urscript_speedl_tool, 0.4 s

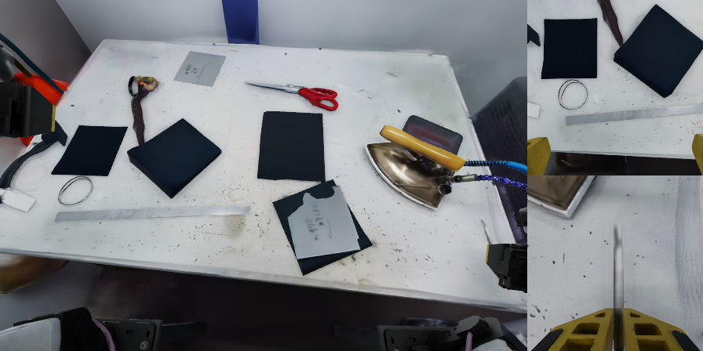R 418 483 100, 10 84 54, 99 -5 -11, 6. L -352 262 234, 2 89 45, 100 0 -4, 94. Camera 555, -2 88 48, 100 2 0

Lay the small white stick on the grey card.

speedl(in_tool([0.063, -0.093, 0.005, 0.41, 0.05, -0.54]), a=5) # right
rq_move(249) # right
speedl(in_tool([0.000, 0.000, 0.000, 0.00, 0.00, 0.00]), a=5) # left
rq_move(0) # left
